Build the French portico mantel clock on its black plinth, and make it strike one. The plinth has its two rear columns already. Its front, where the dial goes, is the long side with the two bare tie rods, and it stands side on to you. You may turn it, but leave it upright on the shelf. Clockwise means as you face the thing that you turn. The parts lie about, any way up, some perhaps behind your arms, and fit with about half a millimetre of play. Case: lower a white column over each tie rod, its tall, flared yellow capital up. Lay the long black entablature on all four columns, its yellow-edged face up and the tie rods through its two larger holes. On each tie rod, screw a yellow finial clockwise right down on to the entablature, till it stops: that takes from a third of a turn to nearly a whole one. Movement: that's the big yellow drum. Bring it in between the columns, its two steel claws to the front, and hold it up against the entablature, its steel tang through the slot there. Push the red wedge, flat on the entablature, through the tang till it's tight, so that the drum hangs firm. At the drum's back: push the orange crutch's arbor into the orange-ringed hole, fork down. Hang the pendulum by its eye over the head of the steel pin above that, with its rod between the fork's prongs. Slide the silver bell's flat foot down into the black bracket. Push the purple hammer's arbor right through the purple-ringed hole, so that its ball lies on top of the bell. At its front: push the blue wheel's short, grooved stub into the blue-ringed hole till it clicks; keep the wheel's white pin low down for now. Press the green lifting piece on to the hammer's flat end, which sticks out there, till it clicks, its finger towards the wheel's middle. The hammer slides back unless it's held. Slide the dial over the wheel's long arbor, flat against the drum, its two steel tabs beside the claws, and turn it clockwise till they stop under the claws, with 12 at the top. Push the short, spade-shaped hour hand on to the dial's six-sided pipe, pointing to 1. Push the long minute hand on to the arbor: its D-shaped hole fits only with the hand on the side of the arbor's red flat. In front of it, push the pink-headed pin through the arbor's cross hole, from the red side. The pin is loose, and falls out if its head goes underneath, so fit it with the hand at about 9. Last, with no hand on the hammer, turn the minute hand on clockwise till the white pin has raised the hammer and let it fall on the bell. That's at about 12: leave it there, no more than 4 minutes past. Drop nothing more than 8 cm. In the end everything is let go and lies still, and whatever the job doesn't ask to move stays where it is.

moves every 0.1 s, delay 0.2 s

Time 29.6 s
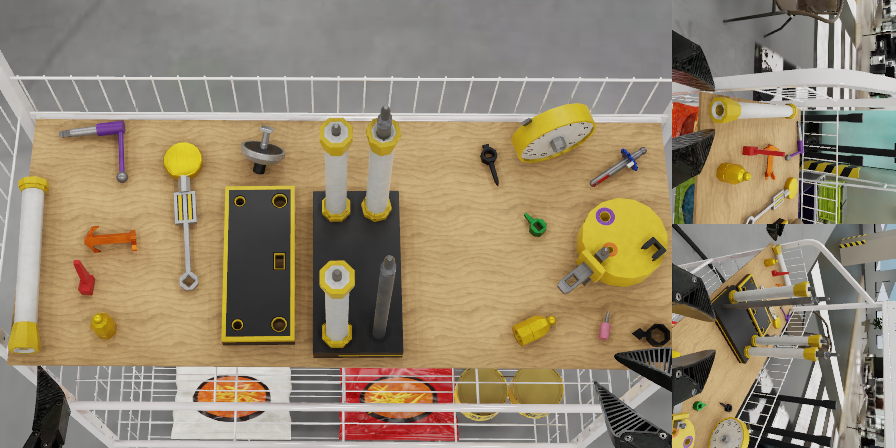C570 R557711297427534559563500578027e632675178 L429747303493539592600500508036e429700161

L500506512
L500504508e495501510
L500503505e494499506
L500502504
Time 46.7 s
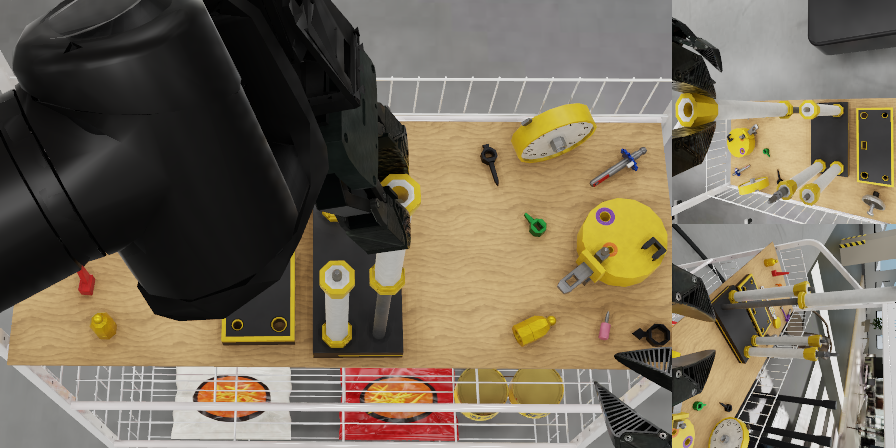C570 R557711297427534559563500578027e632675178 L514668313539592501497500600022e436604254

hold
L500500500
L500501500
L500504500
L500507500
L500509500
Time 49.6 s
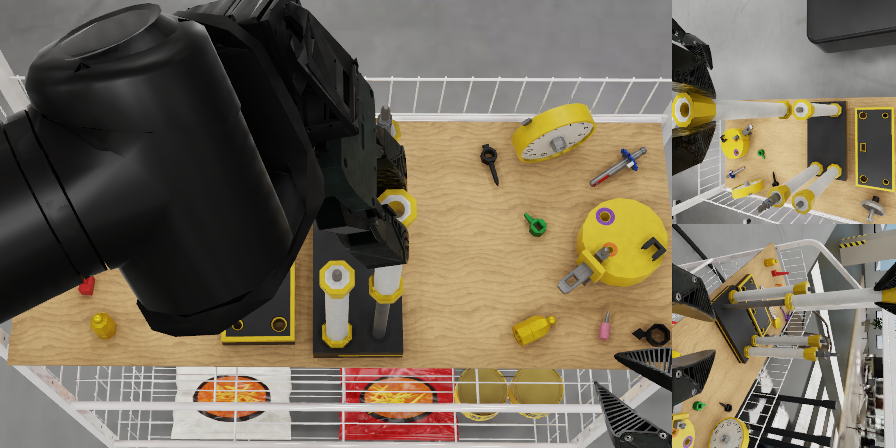C570 R557711297427534559563500578027e632675178 L515675313540592501497500600020e434608255

L498509501
L498506500
L498506501
L498508501
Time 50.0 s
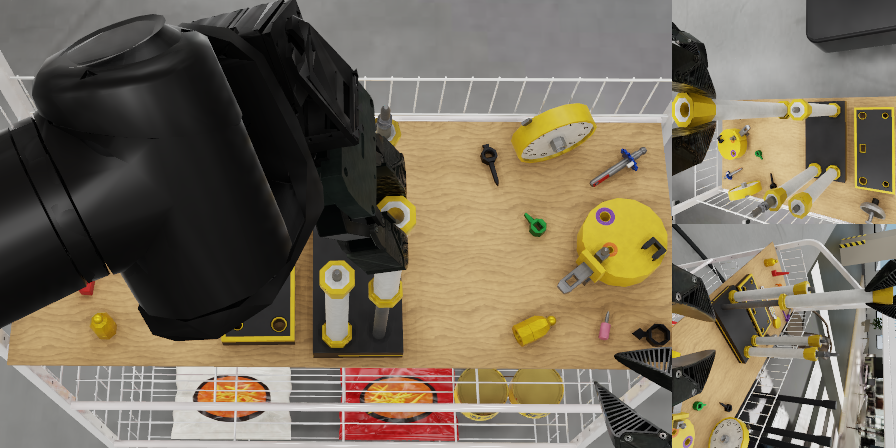C570 R557711297427534559563500578027e632675178 L515678313540592501497500600020e434609255

L498509501
L498509501
L498509501
L498507501
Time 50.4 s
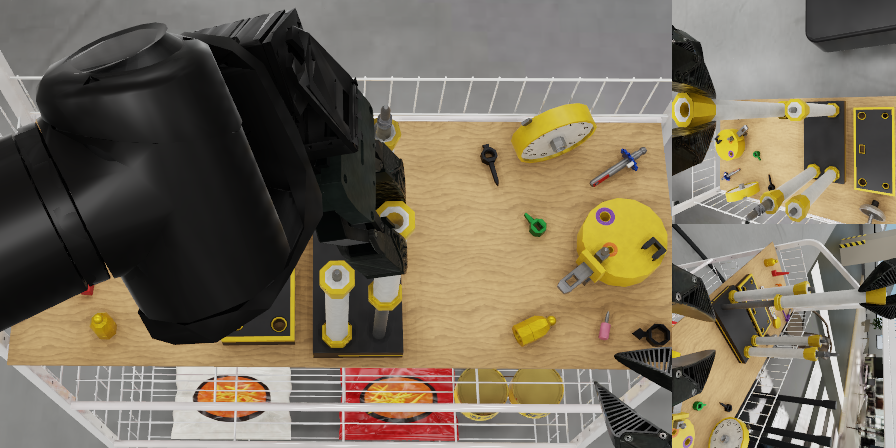C570 R557711297427534559563500578027e632675178 L515681313540592501497500600020e434610255

L498507501
L498508501
L498509501
L498509501
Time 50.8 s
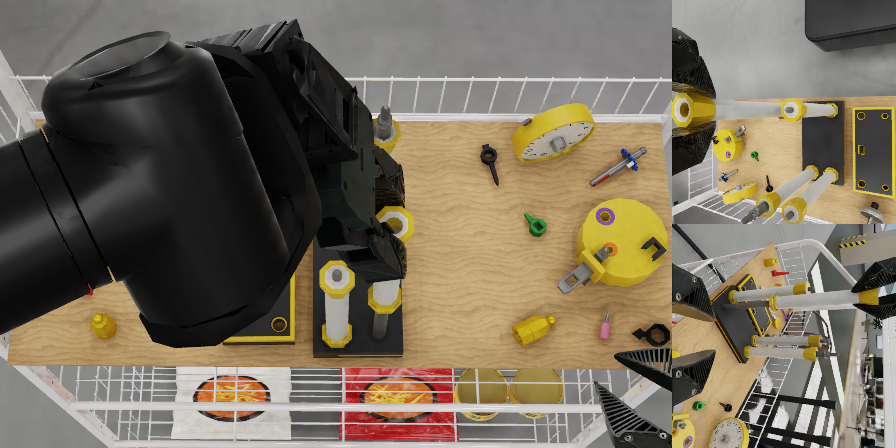C570 R557711297427534559563500578027e632675178 L515683313540592501497500600020e434611256

L498509501
L498507501
L498507501
L498508501
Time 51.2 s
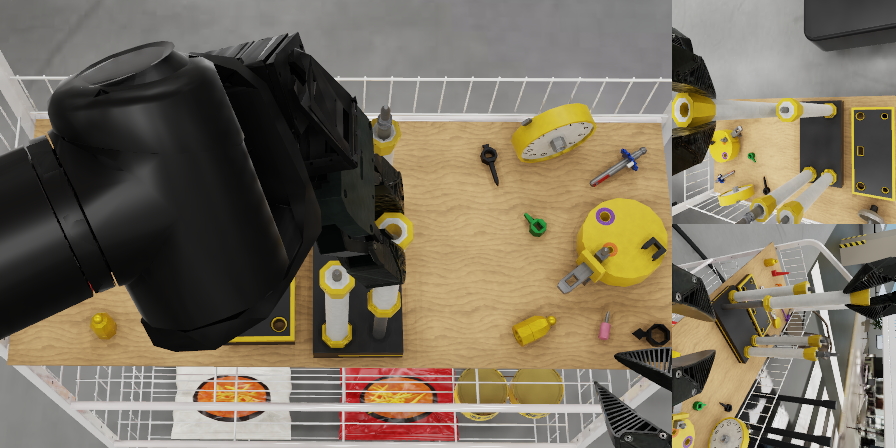C570 R557711297427534559563500578027e632675178 L515686313540592501497500600020e433613256

L498509501
L498508501
L498509501
L498506501
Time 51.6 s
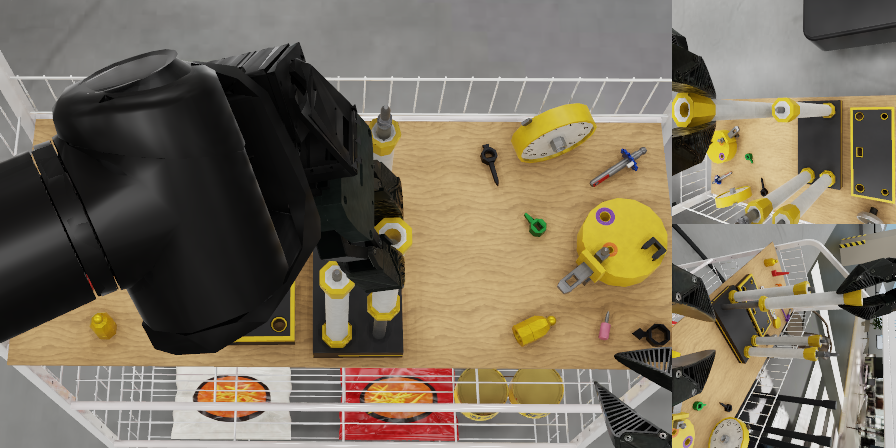C570 R557711297427534559563500578027e632675178 L515689313540592501497500600020e433614256

L498506501
L498508501
L498509501
L498509501
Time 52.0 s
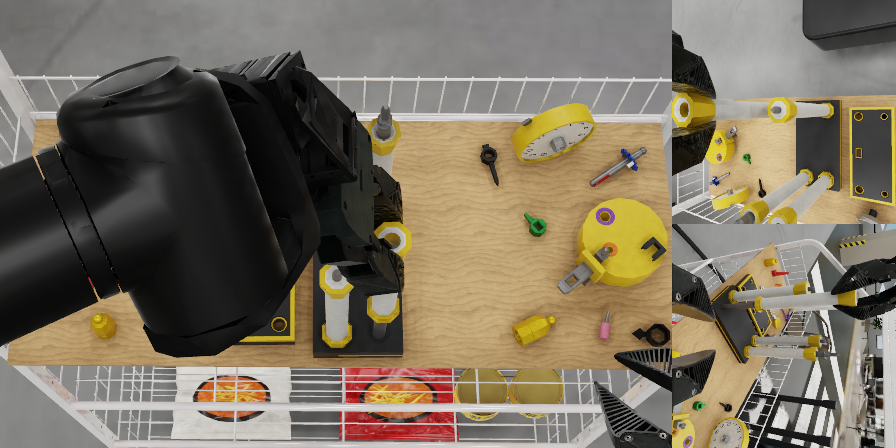C570 R557711297427534559563500578027e632675178 L515691313540592501497500600020e433615257

L498509501
L498506501
L498506501
L498508501
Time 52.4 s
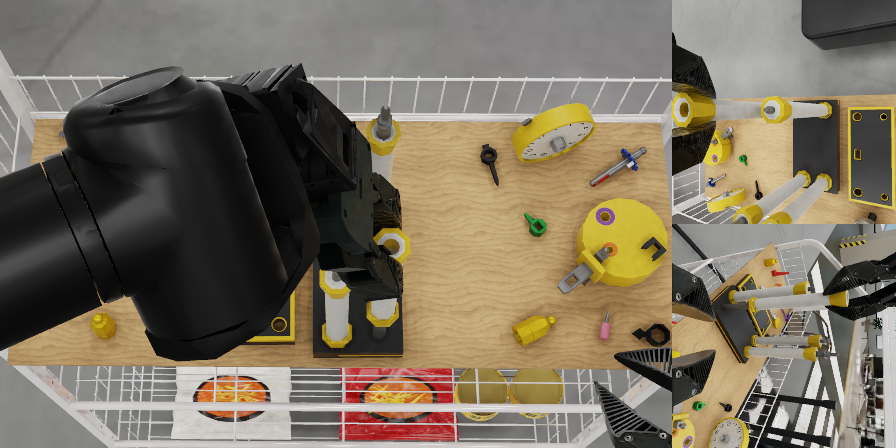C570 R557711297427534559563500578027e632675178 L515694313540592501497500600020e433617257

L498509501
L498509501
L498509501
L498506501
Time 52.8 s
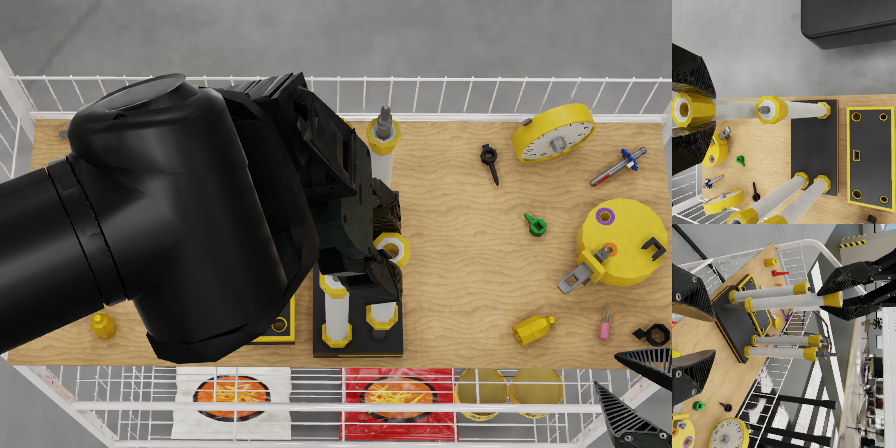C570 R557711297427534559563500578027e632675178 L515696313540592501497500600020e433618257

L498506501
L498507501
L498509501
L498509501
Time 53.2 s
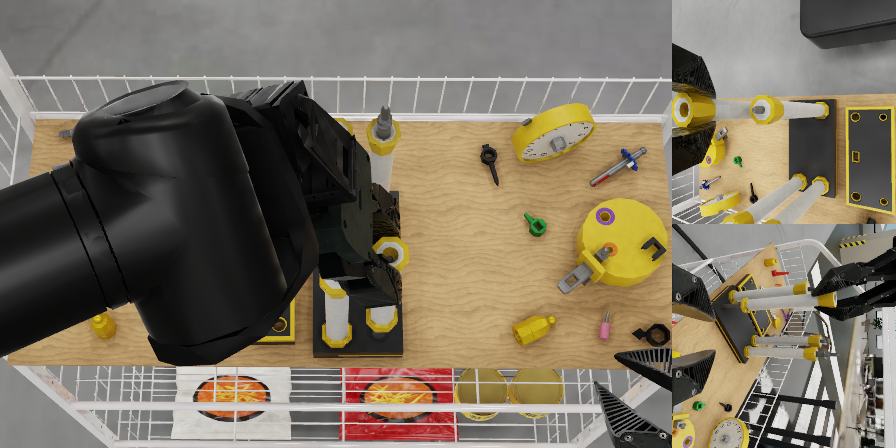C570 R557711297427534559563500578027e632675178 L515699313540592501497500600020e433619258

L498509501
L498506501
L498506501
L498507501
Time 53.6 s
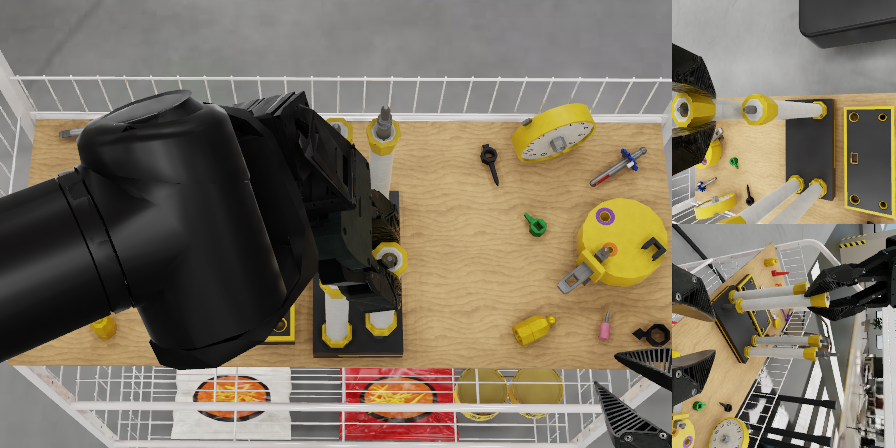C570 R557711297427534559563500578027e632675178 L515702313540592501497500600020e433621258

L498508501
L498508501
L498508501
L498507501
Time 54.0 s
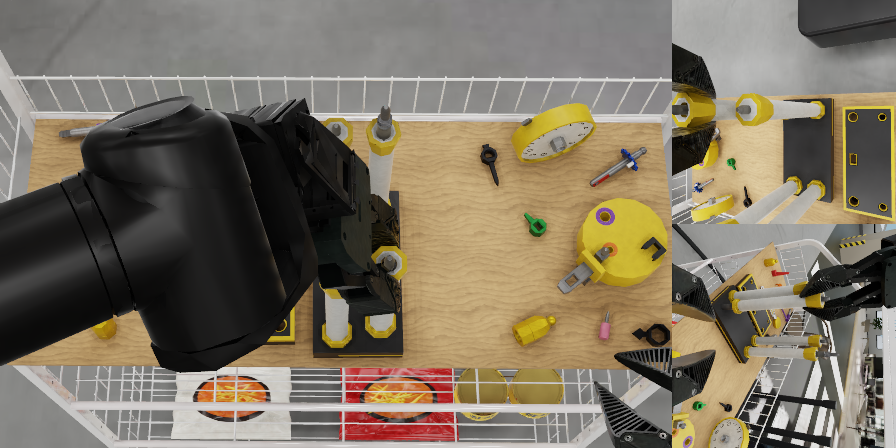C570 R557711297427534559563500578027e632675178 L515704313540592502497499600020e433622258

L498507501
L498508501
L498508501
L498508501
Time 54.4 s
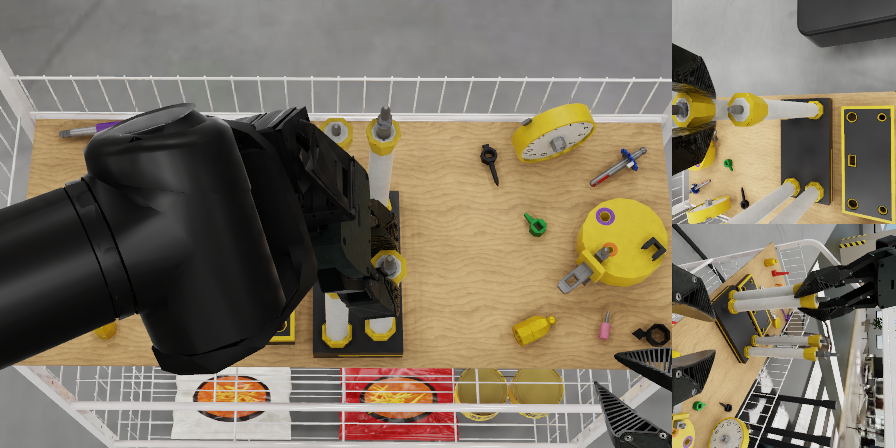C570 R557711297427534559563500578027e632675178 L515706313540592502497499600020e433624258

L498508501
L498508501
L498508501
L498509501
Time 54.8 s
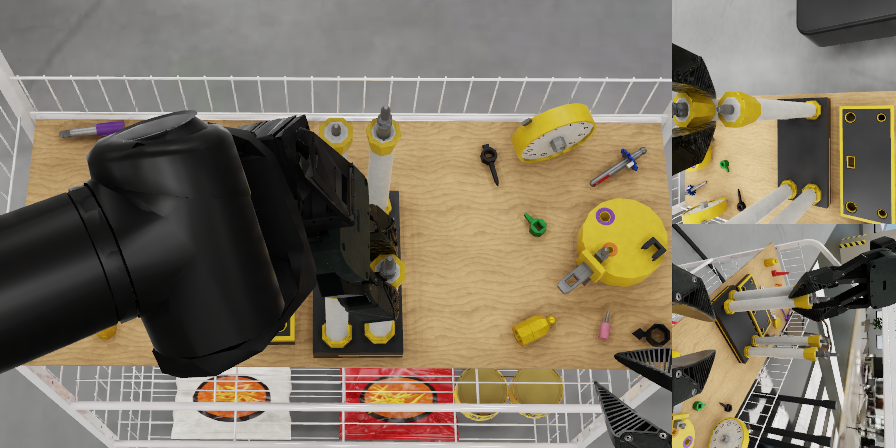C570 R557711297427534559563500578027e632675178 L515709313540592502497499600020e433625259

L498508501
L498508501
L498509501
L498508501
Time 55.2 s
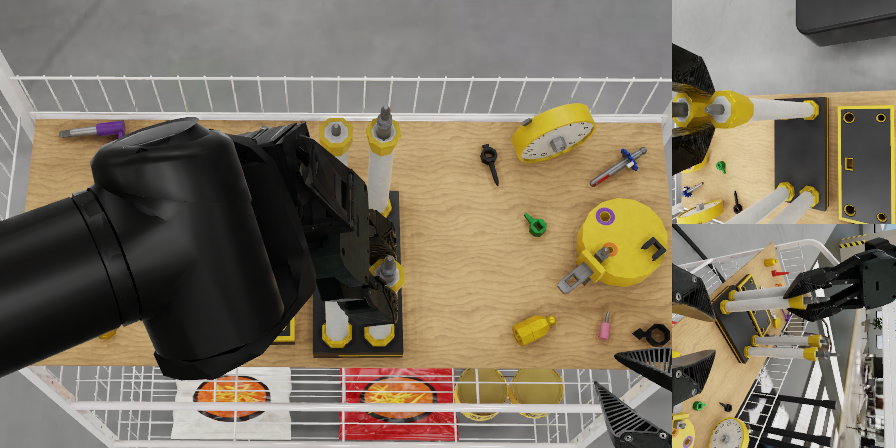C570 R557711297427534559563500578027e632675178 L515711313540592502497500600020e433626259

L498506501
L500500500500500500500
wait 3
L500500500500500500516
L500500500500500500516
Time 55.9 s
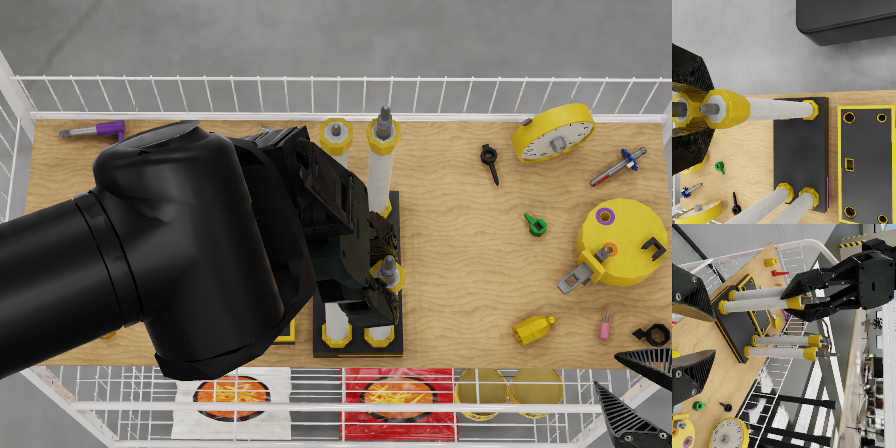C570 R557711297427534559563500578027e632675178 L515712313540592501497500600020e433627259

L500500500500500500513
L500500500500500500505
hold
hold
